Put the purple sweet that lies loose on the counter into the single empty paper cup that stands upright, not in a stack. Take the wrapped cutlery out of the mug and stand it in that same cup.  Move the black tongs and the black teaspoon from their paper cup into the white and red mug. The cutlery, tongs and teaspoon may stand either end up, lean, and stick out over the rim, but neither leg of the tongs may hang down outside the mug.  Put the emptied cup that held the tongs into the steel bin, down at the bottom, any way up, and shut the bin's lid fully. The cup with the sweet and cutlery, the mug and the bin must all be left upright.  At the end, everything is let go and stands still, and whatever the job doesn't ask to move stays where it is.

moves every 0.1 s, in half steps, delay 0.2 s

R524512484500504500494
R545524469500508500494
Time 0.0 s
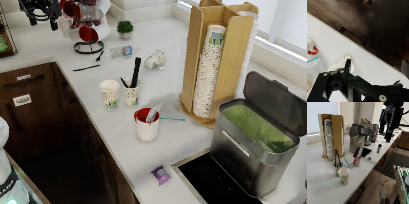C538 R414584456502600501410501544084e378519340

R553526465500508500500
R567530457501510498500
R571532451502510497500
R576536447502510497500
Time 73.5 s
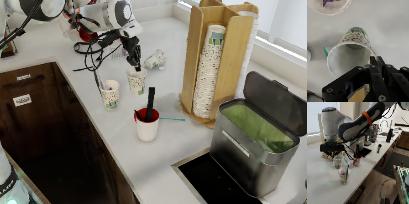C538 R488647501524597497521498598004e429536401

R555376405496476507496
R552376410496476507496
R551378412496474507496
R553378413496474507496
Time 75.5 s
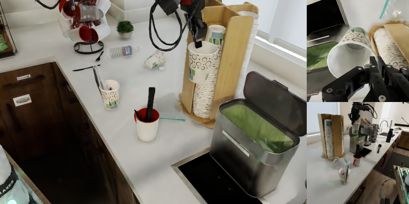C538 R539588439524597504477502597004e422522373

R570500445503480507496
R572504446503480507496
R572508446504478505496
R573512449504478505496
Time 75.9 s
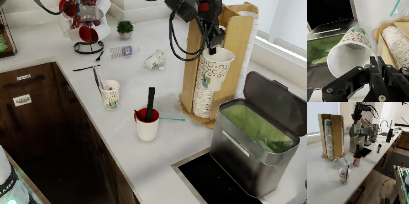C538 R549589428523597505470502595004e426523371

R573516449502478504496
R574516450503480502496
R576518451505480503496
R578518452506480502496
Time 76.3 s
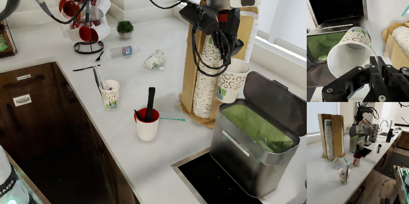C538 R557593417521598506464503593004e431525370

R573518456506482502496e558536499
R561512470506484502496e548532502
R553508479506484499496
R547502489506484499496
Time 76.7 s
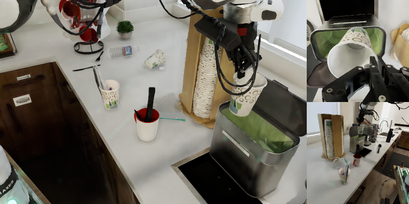C538 R566597408520598507459502591004e437529369

R542500493504486498496
R539500494504488500496
R536498495504488500496
R534498495504488500496
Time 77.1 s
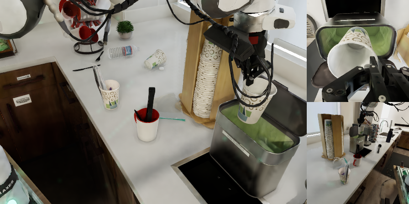C538 R571600403520598508455502589004e441531369

R531498496504490500496
R528498494504490500496
R528498494504490500496
R527496495506490502496
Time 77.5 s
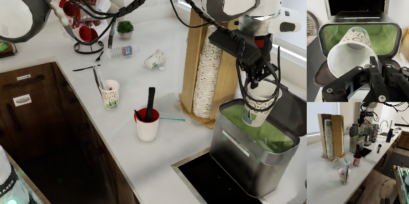C538 R573601402521598508454502589004e443532369

R522494499506492502496
R519492503506492502496
R516490505504492500496
R515490507504492500496
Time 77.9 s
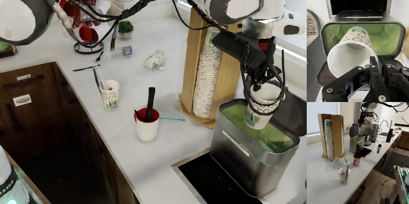C538 R575601400521597508453502588004e444533368

R513490506504492500496
R511492505503494502496
R508494503
R505494503
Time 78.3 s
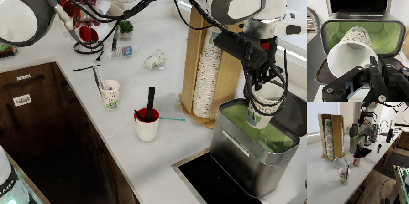C538 R576601401521597510452502588004e445534368

R502496504
R500498504
hold
hold
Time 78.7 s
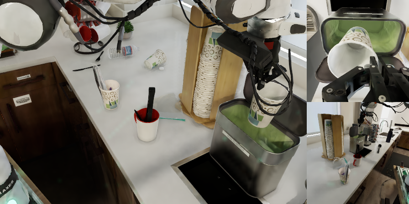C538 R577600401520597511450500587004e447535368

hold
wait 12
R508526505
R521554511
R528564515500502500496
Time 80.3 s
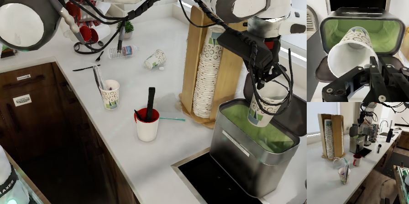C538 R577600401520597511450500587004e447535368

R530582512
R529592511
R523588508
R517590506
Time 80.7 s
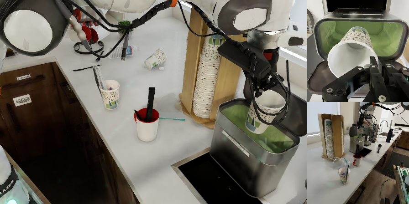C538 R578608402518598511450499587004e449538369

R513590506499502494496
R510584504499502494496
R508588503
R508590503
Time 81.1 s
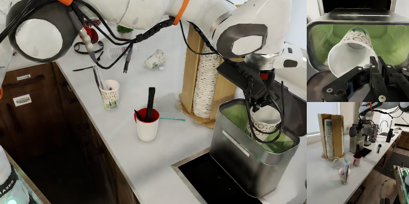C538 R580622403517598511450499587004e452541369

R508586503
R510590504
R510592504
R510586504
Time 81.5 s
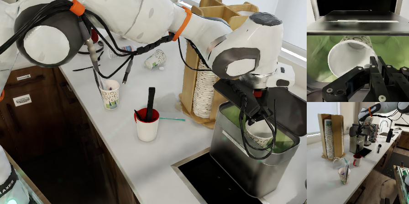C538 R580637403518598512451499587004e455544369

R510574504
R510562504
R512548503499498494496
R512538503499498494496
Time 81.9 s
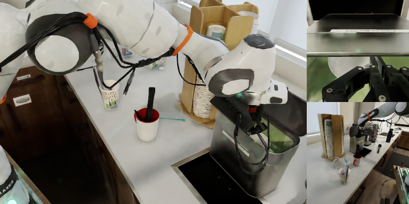C538 R579649403517598512451498587004e458547370

R511528502497498493496
R510522504497498493496
R510514504496498495522
R508508503498498496522
